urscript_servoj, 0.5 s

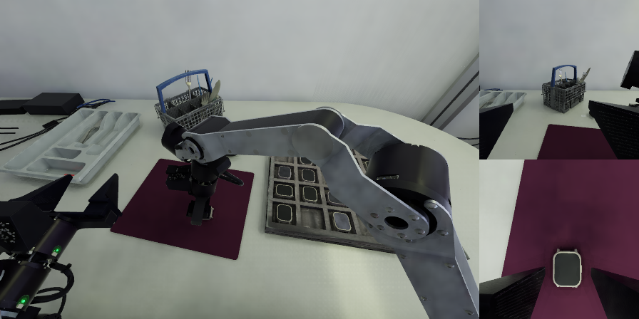R joints 54 132 105 -51 -5 -34, 275 113 48, 2 22 -98, 100 -3 1, 52. L joints 3 0 0 -1 1 -1, 241 296 202, 100 1 -4, 1 -100 2, 88. Camera 32 8 481, 69 1 -73, 1 -100 -1
servoj([0.9446, 2.3041, 1.8375, -0.8909, -0.0913, -0.5967]) # right
rq_move(103) # right
servoj([0.0579, -0.0027, 0.0010, -0.0174, 0.0142, -0.0182]) # left
rq_move(0) # left

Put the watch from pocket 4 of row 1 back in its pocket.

servoj([0.9405, 2.3349, 1.7789, -0.8169, -0.0919, -0.5980]) # right
rq_move(105) # right
